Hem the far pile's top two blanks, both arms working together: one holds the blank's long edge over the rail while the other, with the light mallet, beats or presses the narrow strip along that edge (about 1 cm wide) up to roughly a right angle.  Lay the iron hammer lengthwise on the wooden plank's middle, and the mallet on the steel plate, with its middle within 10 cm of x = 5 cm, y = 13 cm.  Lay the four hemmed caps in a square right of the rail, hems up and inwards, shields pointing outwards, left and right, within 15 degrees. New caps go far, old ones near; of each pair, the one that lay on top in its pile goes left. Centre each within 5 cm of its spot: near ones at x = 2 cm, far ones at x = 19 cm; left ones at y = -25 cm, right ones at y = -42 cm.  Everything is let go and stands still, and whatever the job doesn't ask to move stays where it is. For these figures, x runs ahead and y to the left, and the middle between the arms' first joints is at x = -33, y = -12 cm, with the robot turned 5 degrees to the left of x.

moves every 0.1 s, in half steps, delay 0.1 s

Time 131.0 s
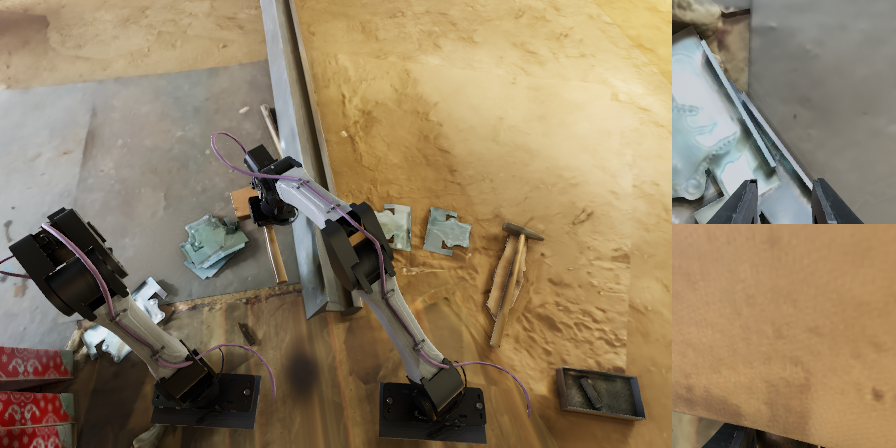C558 R452723388468594509590528534024 L356730348466594498471491595023

R451602527512510501490 L459524440510428495500
R474574539514512503490 L476506473506458500500
R481548549518510505490 L487496491504478502500
R483518547518510505490 L496492498502490500500
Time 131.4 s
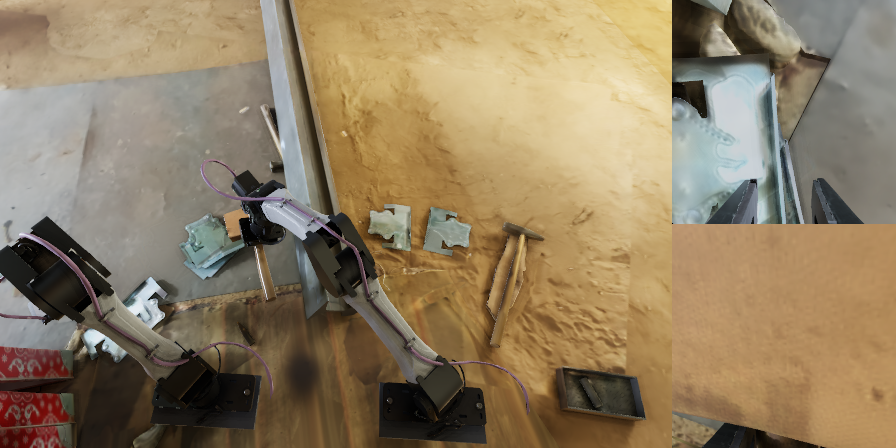C558 R446740385470595505591527533024 L350736338471595491439489578023

R483498547520508507490 L496492500
R484492545520508507490 L496492500
R490496539518508505490 L496492500
R494498534516508503490 L496494500
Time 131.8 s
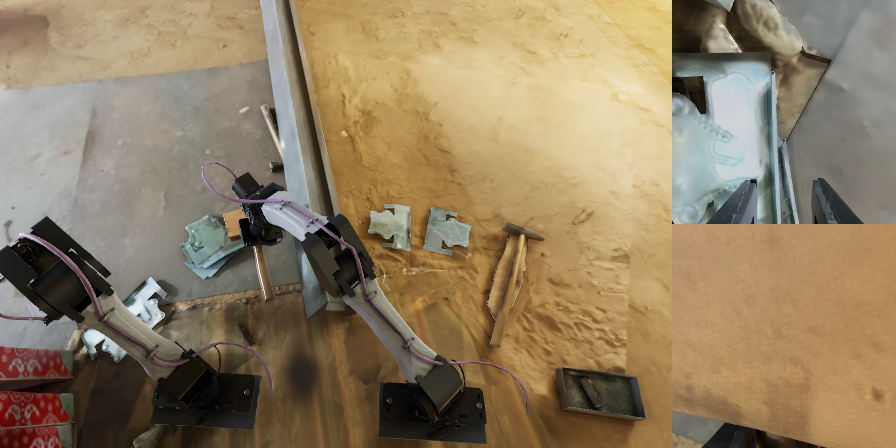C558 R444742386468595507590528533024 L350735338471595491436488576023

R496498532514506501490 L498496500
R498498528512506501490
R497500520508504502490
R497500514506502502490
